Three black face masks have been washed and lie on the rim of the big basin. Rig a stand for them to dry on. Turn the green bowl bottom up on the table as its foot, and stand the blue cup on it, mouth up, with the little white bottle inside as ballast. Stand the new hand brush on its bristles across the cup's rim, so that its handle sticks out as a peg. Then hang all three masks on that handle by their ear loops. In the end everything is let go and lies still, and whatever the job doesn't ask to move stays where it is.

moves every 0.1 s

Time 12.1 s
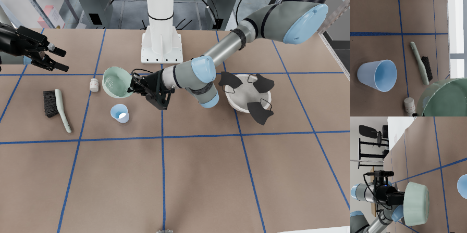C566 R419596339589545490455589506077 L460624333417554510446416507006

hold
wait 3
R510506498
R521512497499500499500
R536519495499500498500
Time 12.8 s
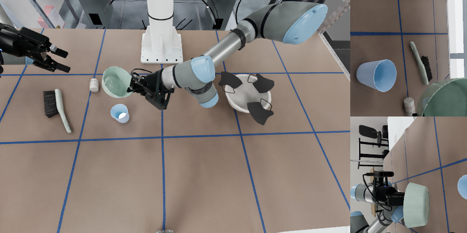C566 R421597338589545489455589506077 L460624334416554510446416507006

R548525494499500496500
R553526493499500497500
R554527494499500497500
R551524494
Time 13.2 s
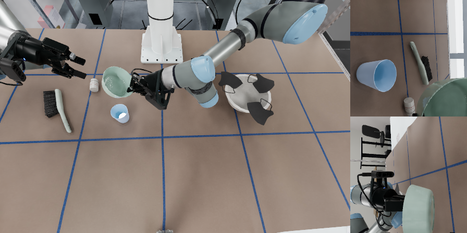C566 R433603337590542489458591505077 L460624334416554510446416507006

R547522495
R539519496
R533515496
R522511497
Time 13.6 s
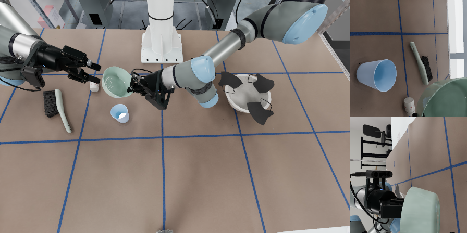C566 R442608336590542489458591504077 L460624334416554510446416507006

R514507498
R508504499
R504502500
R502501500
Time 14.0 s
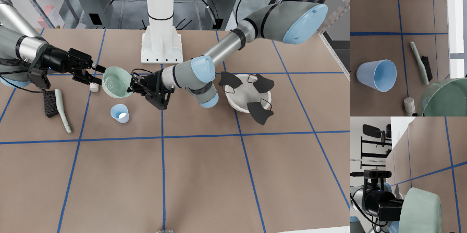C566 R445609335590542489458591504077 L460624334416554510446416507006

hold
hold
hold
R500499500500500500460
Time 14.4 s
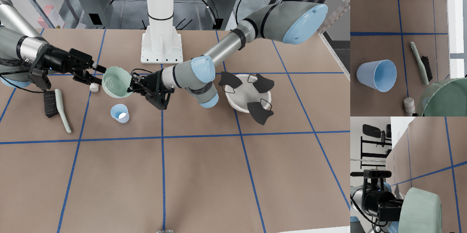C566 R445609335590542489459591504077 L460624334416554510446416507006

R500499499500500500460
R500499499500500500460
R500499500
R499500500500500500460
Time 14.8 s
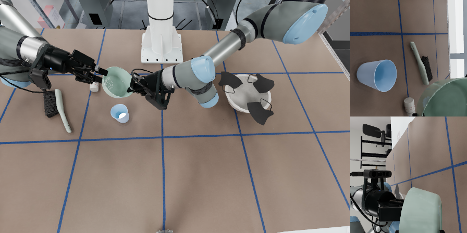C566 R445609335590542489459591504053 L460624334417554510446416507006

R499500500500500500460
R499500499500500500460
R499500499500500500460
L500500500500500500523
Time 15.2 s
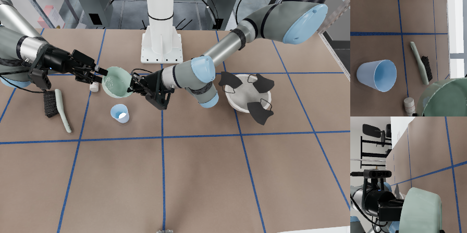C566 R445609335590542489458591504053 L460624334416554510446416507006

L500500500500500500523
L500500500500500500523
L500500500500500500523
L500500500500500500512
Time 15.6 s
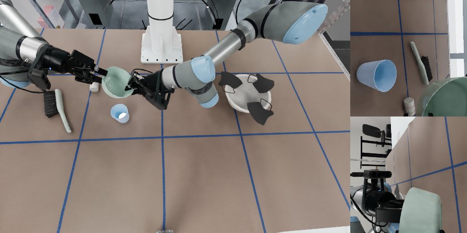C566 R445609335590542489458591504053 L460624334416554510446416507029

hold
L511493499
L522486498
L542479497502498499500
L557474497504496498500
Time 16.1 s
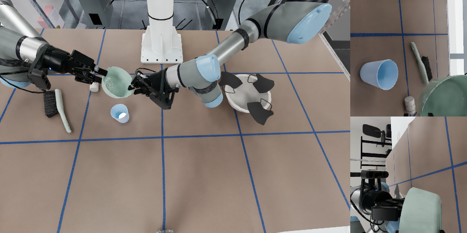C566 R445609335590542489459591504053 L465622333417554510446416506029

R501505504503501506490 L578485504511487494500
R502510507506503512490 L594497510517479491500
R504518513510504522490 L607509516523472487500
R505525519514506530490 L615518520527467485500
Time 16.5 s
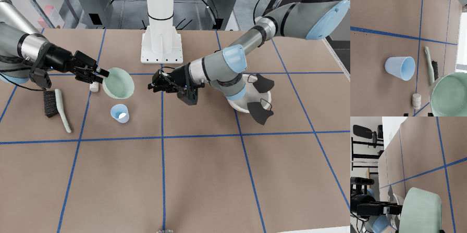C566 R446611336586550489451587509053 L486621335420559505441420487029

R505529522517507535490 L619523523529464483500
R504531525518507538490 L621525524530463483500
R504532526519507540490 L622526525531462482500
R503532527519507540490 L622526525531462482500
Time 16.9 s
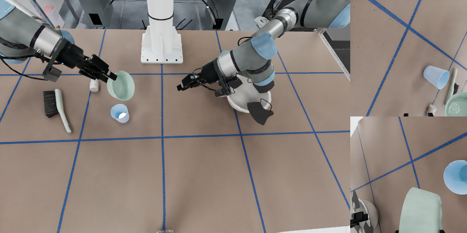C566 R447619341566575493428565524053 L515627340429570498440437451029

R504532528519507541490 L623527525531461482500
R504531528519507541490 L623527525531461482500
R503532529520508543490 L623527526531461482500
R503532530521508544490 L622527526531462482500
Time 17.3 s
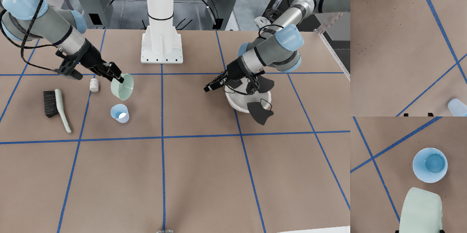C566 R448627346536593503413532537053 L545635346441581497453463420029

R504533532522509547490 L619526526530463483500
R504534534523509549490 L615526525530464483500
R505536535524510552490 L597521522525470486500
R506536536525510554490 L580517518521475488500
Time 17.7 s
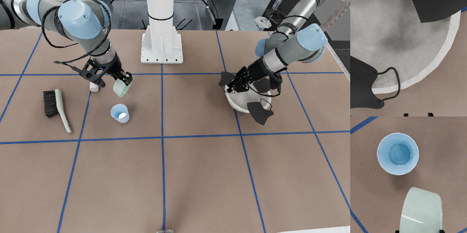C566 R449637353497598520412488546053 L573641352454589502477490403029

R507535537526510555490 L553511513514483492500
R507534538526510556490 L532506508508489495500
R508533536525510553490 L516503504504494498500
R508532534524509550490 L507501502502497499500
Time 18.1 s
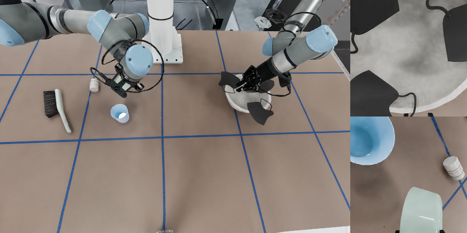C566 R450647361458581542433442546053 L583643354458591505488499401029

R507535527519507539490 L503500501
R506538521514505530490
R504536514509503519490
R503533509505502511490
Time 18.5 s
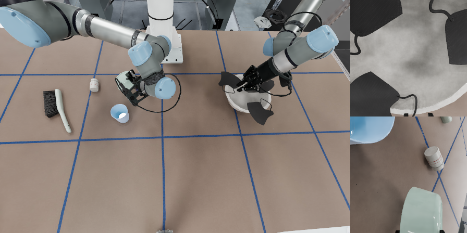C566 R452656367441560554455420539053 L584643354458591505489500401029

R502527506502501505490
R502523503
R502515502
R502510502
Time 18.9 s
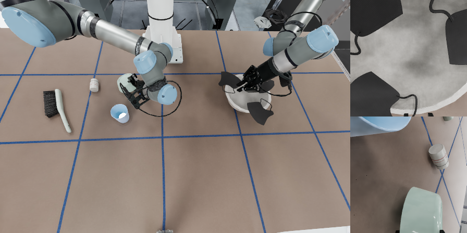C566 R452662367439558555457418539053 L584643354458591505489500401029

R502505502
R502502502
R502501502
R502500501
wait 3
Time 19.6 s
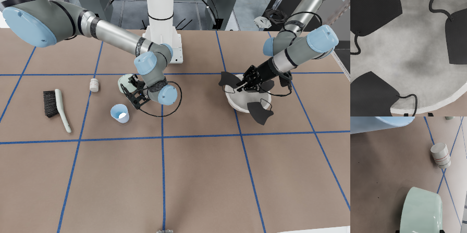C566 R452663368439558555457418539053 L583643354458591505488500401029

hold
hold
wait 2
R499500500500500501515
R499500500500500501515
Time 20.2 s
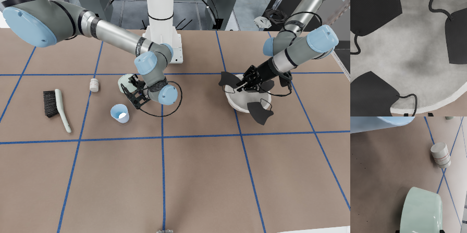C566 R452663368439558555457418539053 L583643354458591505488500401029

R499500500500500501515
R499500500500500500515
R498505501500500500512
R498510502
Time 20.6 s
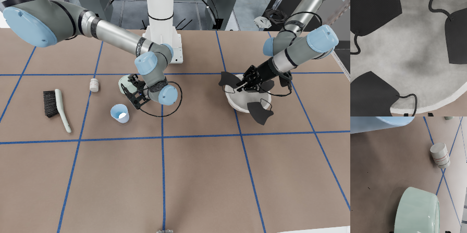C566 R452663368439557555458418539068 L583643354458591505488500401029

R502511498
R506512494
R516499485
R526486477
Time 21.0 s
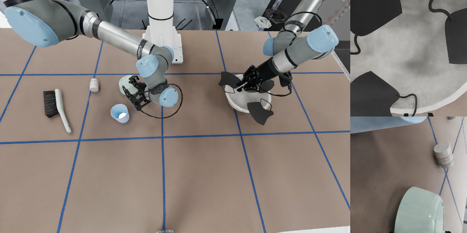C566 R453665367439557555458418539068 L583643354458591505488500401029

R531469465499499497500
R533456455496498494500
R523451443490495485500
R512450433484492476500
